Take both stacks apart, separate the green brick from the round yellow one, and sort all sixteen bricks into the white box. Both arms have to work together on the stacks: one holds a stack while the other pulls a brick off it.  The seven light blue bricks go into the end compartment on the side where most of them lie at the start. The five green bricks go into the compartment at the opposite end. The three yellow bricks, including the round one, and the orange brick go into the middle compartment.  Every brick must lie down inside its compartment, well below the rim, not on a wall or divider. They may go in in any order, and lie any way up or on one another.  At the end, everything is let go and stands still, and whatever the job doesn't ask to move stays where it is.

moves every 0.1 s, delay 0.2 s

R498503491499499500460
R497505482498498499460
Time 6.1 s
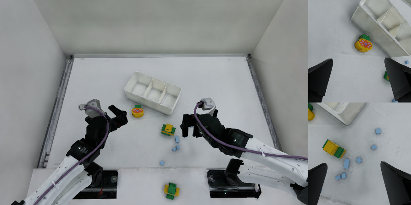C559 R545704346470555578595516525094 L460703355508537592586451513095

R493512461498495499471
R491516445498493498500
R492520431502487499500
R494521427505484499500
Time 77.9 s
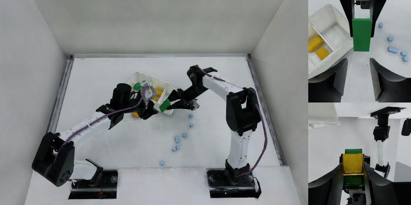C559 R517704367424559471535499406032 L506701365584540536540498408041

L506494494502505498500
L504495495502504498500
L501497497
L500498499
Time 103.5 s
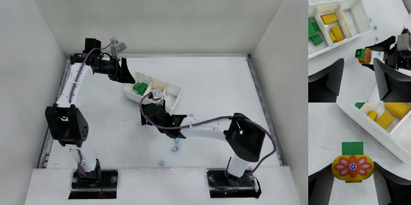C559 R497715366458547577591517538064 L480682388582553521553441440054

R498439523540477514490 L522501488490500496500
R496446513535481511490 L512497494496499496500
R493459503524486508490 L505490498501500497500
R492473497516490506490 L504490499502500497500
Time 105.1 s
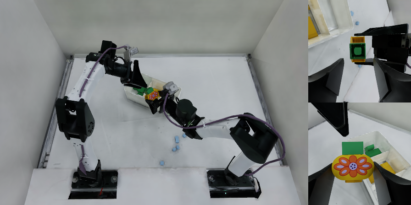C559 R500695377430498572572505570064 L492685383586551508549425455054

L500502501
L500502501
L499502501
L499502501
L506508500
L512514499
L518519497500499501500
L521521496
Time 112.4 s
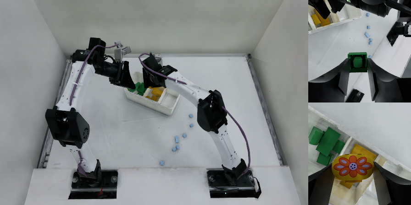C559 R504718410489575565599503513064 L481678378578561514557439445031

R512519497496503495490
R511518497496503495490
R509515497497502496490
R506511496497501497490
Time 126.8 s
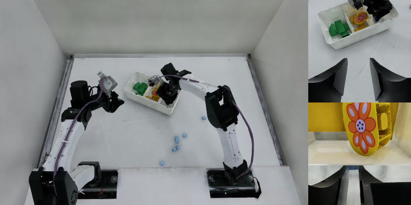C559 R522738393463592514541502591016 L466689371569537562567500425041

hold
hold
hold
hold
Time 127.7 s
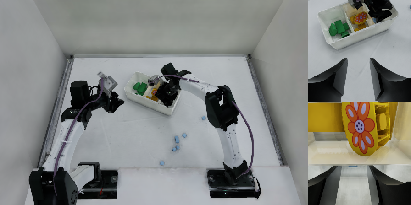C559 R522737394464592514542502591044 L466689371569537562567500425041

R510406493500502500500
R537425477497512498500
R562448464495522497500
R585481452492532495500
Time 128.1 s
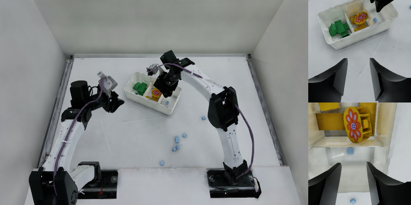C559 R520717397461590519542499591044 L466689371569537562567500425041

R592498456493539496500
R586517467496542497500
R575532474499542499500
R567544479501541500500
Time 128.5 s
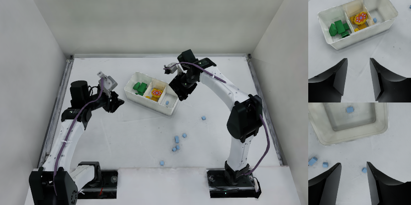C559 R542708382471593522564502577044 L466689371569537562567500425041

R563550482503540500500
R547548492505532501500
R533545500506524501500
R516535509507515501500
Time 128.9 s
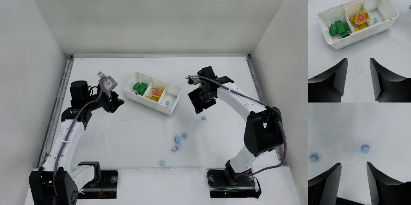C559 R565724370485595527590502544044 L466689371569537562567500425041

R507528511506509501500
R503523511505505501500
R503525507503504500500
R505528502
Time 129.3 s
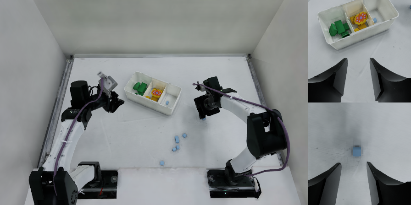C559 R568733371486593534594501534044 L466689371569537562567500425041

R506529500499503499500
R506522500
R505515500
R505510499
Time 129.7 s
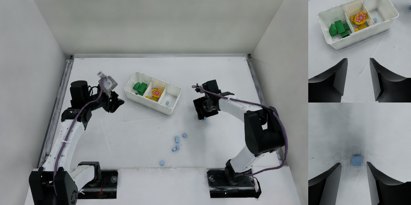C559 R568739372487593535594501533044 L466689371569537562567500425041

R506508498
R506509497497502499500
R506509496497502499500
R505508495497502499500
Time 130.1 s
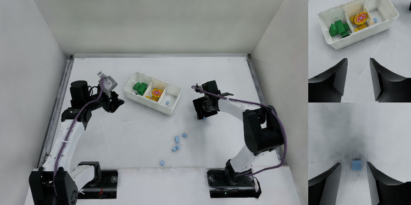C559 R567739373486592536594501533044 L466689371569537562567500425041

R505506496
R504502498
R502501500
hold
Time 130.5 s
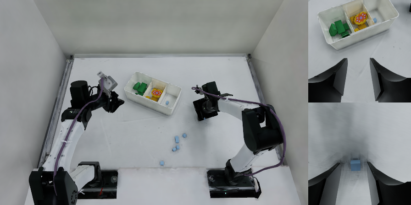C559 R568741372487593534595501532044 L466689371569537562567500425041

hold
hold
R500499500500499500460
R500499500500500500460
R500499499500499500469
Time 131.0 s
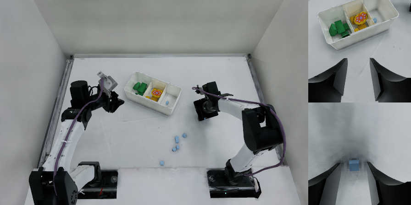C559 R569741372488593534595500532032 L466689371569537562567500425041

R501502498499499499484
R501501498499499500486
R501500499499500500486
R501491498499500500486
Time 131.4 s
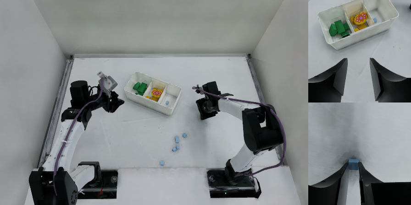C559 R569741372487593535595501531015 L466689371569537562567500425041

R500481498
R497458500499495499490
R492435504499491499490
R483410513501483499490
R477399513501477499490
R463406509498470498490
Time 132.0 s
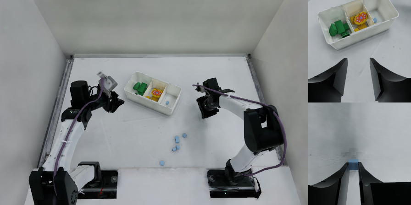C559 R569733373488594531594501533015 L466689371569537562567500425041

R453419503493465497490
R439450506489463495490
R430474510488464494490
R426499511488465495490
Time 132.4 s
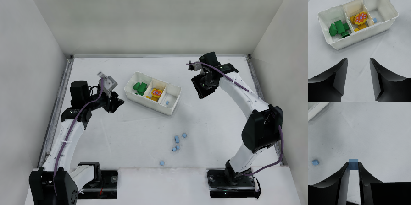C559 R555701385481592533581496559015 L466689371569537562567500425041

R425511513490466496490
R437529511492468497490
R448541508494471498490
R470549497495479499490
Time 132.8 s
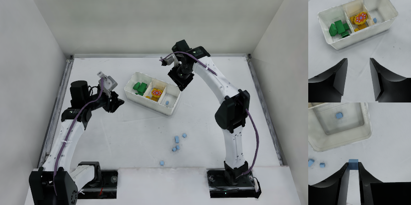C559 R534704393478595520561497579015 L466689371569537562567500425041

R483546495497486501490
R489542497501492504490
R488536502504494506490
R484522508508496508490
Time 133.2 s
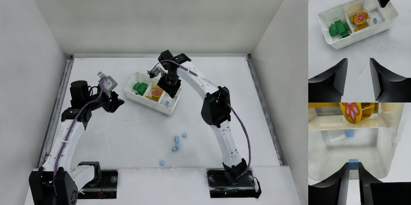C559 R528725393482598505546504589015 L466689371569537562567500425041

R482509512510496509490
R483494512509497509490
R484484509508497508490
R485480507507497507490
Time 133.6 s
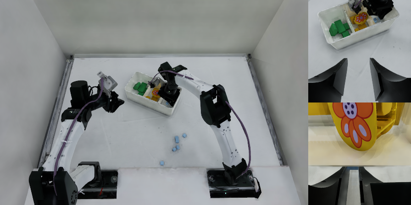C559 R528740391483598504545504589015 L466689371569537562567500425041

R488480503505497506490
R489480501504497506490
R490480501504497506490
R490481500503497505490
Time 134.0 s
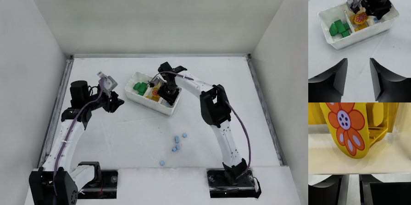C559 R527740394480598507544502590015 L466689371569537562567500425041

R492484500503498504490
R494491499
R497498499
R500503499
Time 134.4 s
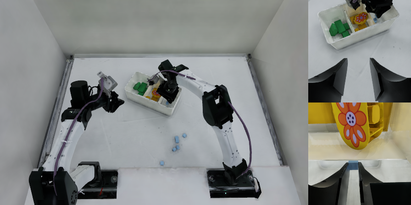C559 R525736394476596510543501590015 L466689371569537562567500425041

R502504500
R502504500
R502504500
R502504500
R502504500
R502504500
R502504500
R502503500
R502503500499500499531
R502503500499500499531
R502503500499500499528
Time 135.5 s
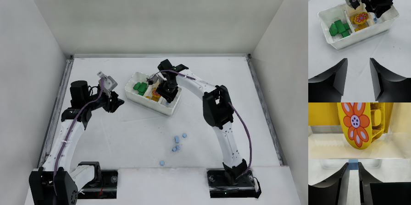C559 R524735394475596511542501591015 L466689371569537562567500425041

R501503500
R501503500
R501503500
R501502500
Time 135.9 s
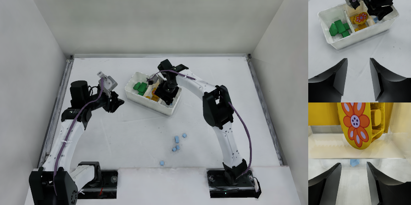C559 R524735394475596510542501591044 L466689371569537562567500425041

R501492500
R500481501
R499458502
R499441502
